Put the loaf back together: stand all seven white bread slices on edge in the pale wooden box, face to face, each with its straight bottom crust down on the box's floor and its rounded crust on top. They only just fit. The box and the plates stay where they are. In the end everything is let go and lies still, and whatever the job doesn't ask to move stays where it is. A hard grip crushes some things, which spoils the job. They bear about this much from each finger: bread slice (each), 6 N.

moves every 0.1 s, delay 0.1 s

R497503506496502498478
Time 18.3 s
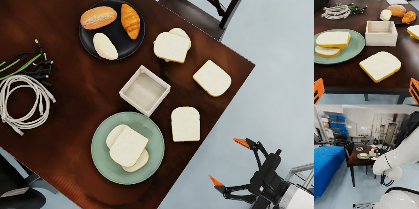C576 R549824292423532555557498582142

R493507513492503497478
R489508519488505495485
R489511523485506493500
R486506524484507494500
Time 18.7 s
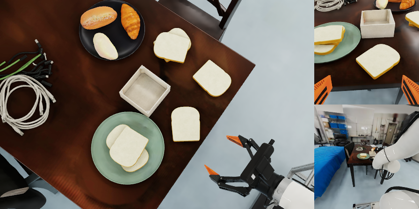C576 R547828297428544553562506578121

R487507524485507493500
R488506522485507493500
R488506521485508493500
R488505520486508493500
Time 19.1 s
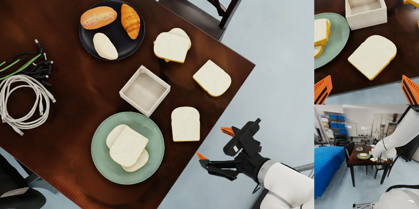C576 R542832305439563548571516569121

R489504519486507493500
R490504517485508492500
R490504517486508492500
R488503516486508493500
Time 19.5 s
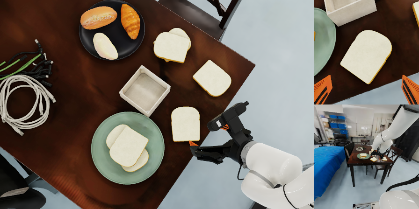C576 R538835313455581537582521554121

R489504514486509492500
R489504514487509492500
R489504513487509491500
R490504512486510491500
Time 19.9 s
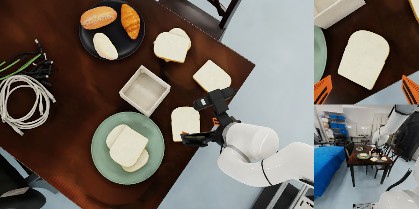C576 R535837316468591526590520540121

R489504512487509491500
R489504512488509491500
R489505511488510491500
R490506511489509492500
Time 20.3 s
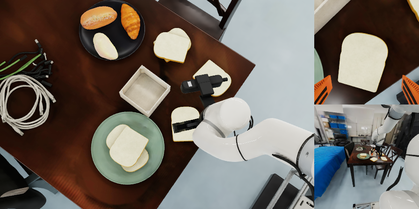C576 R532840320484598511596513523121

R491506510490508493500
R493505508493506494500
R495504507495505496500
R497504505495504496500
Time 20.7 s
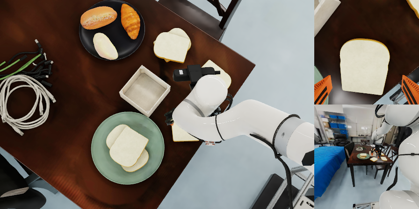C576 R529842323494600500599506511121

R498504504496504497500
R497504503496503497500
R498503503496503497500
R498504504496503497500
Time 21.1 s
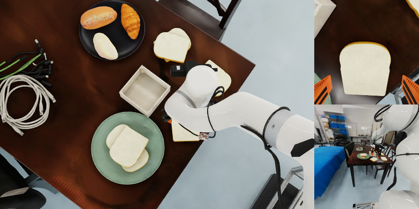C576 R528843324498600494600502506121

R499503503497502498500
R499502501
hold
hold
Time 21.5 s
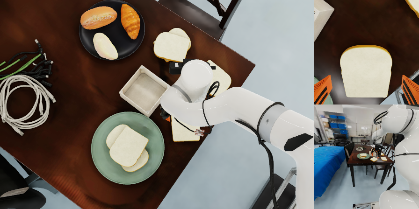C576 R527844326500600491600500504121

hold
R500512500500500499492
R499524501500500499492
R498526501500500500495
R499520500
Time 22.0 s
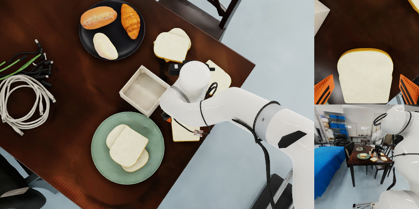C576 R528851325501600491600499503114

R498513501
R499509501
R498505501500500501481
R498502501500500501481
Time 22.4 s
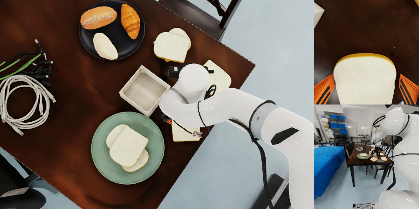C576 R527854325501600490600499503111

R499501502501500500488
R499501503
R499501502
R498501501
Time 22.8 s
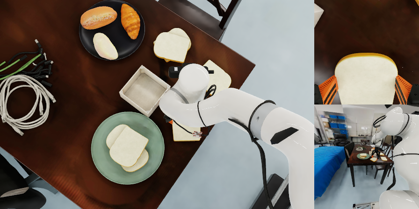C576 R527855325501600490600499503097

hold
R500494500
R500488500
R500475500
R501467499
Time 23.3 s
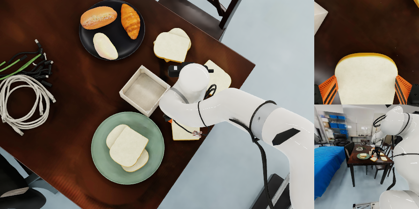C576 R527852326501600491600500503097

R500477500
R501491499
R503499497
R502499497
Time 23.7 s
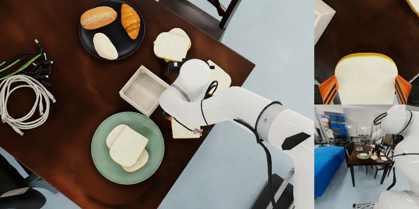C576 R526845326500600492600500503097

R502498498
R502498498
R501499499
hold
hold
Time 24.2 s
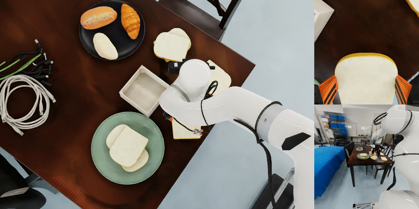C576 R527845326501600491600499503097

hold
R494493505503498503500
R487486511506496506500
R478480519511495509500
R474477523513494511500
R473477523513493511500
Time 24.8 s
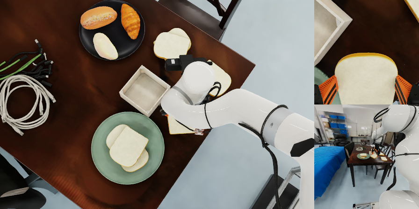C576 R521839331492600501599508510097

R474479524513493511500
R474482521514493511500
R476484520514493510500
R477486518514493510500
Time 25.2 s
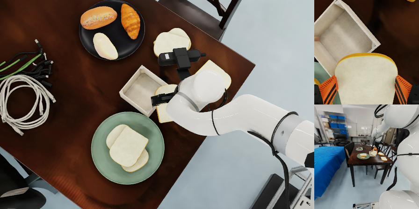C576 R510830341476595519595520523097

R478486518514493510500
R481486515514493510500
R482486514514493509500
R485485511514492508500
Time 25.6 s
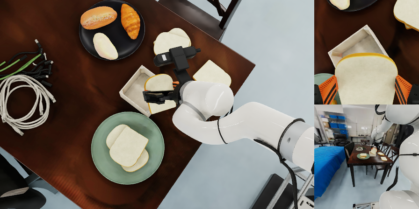C576 R501823348460585534589527538097

R485483511514492508500
R486484510514493508500
R486486510515494508500
R486489508515494508500
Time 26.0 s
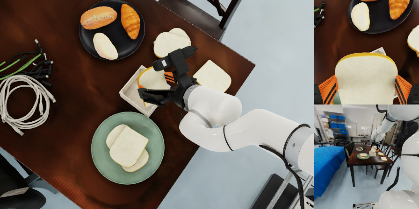C576 R494816353446571546580527553097

R486491507515493507500
R487495507516494507500
R487497507516495507500
R487503505515495506500
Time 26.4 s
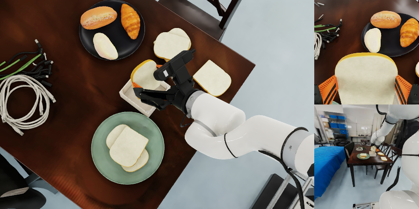C576 R488811356435552555572521566097

R487505505516495506500
R487509504515495505500
R489512503513496504500
R492509504510497503500
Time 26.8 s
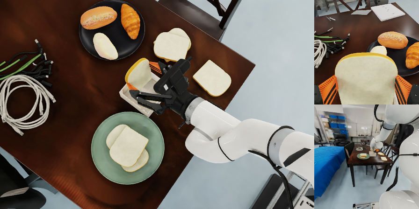C576 R483812358427534559566510575097

R494508503507498503500
R496505504506499503500
R497506504506499502500
R498505504505499502500
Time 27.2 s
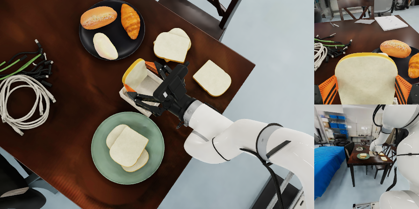C576 R480814359424525560563505578097

R498504504504499502500
R498503504505500502500
R498503504505500502500
R499502502
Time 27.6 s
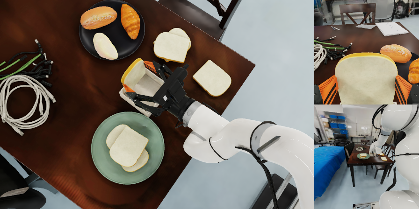C576 R478816360423519561562501579097

R499500501
R500498501
R500498501
R500498501
hold
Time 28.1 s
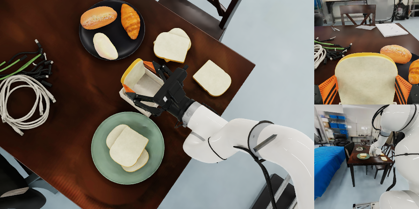C576 R478817360423518561562500579097

hold
hold
hold
R500514501
R500526501
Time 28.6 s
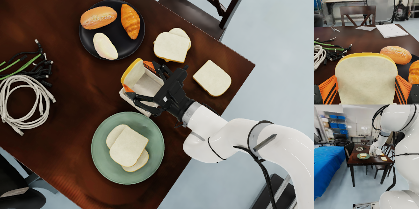C576 R478817360422517561562500579097

R500529501
R500522502
R499517502
R500514502
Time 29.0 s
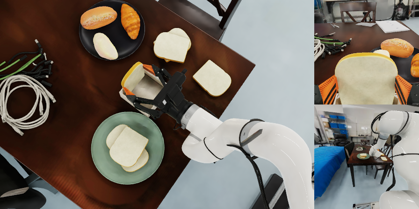C576 R478826361422517561562500579097

R500511502
R500508502
R500507502
R500505502
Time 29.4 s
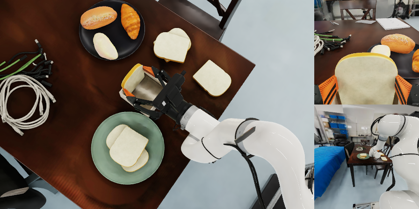C576 R477831361422517561562500579097

R500505502
R500505502
R500505502
R500503502
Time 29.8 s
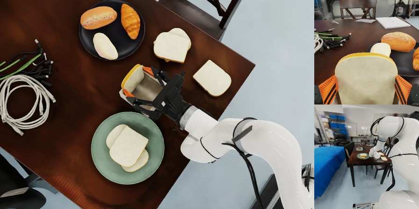C576 R477833361422517561562500579097

R500501502500500500505
R500501502500500500505
R500500502500500500522
R500500501500500500520
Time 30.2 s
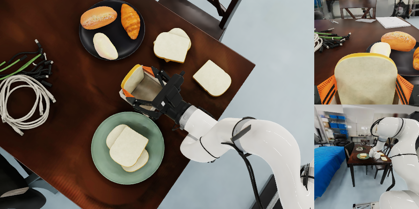C576 R477834361422517561561500579107

R500500501500500500513
hold
hold
hold
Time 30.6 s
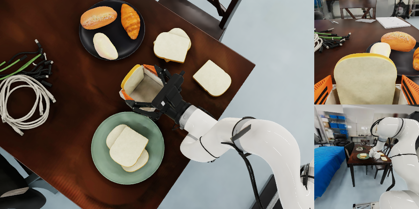C576 R477834362422517561561500579120

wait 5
R506498496
R512496491
R519488488494502501500
R523482486488504502500
R521482494485505503500
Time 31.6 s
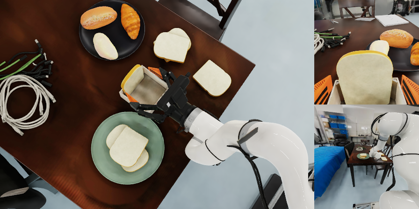C576 R482831358423520561563506578120

R517489500484506504500
R516494507484507505500
R514495510484507506500
R513497513484508506500
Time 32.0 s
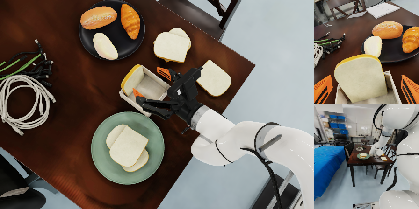C576 R489827359427529562568528567120

R511496514484508506500
R511497514484509506500
R512498514485509505500
R512499513485509505500
